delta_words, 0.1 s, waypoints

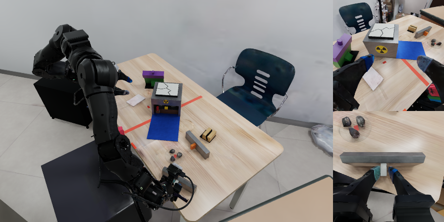R 38 797 423, 40 70 60, 83 1 -56, 17. L -194 647 881, 94 33 -2, -3 2 -100, 93. Camera 825, 0 68 73, 100 0 0

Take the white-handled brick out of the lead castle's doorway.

R left 4 down 3 tipleft 1 open 18 L left 1 down 1 near 1 tipaway 0
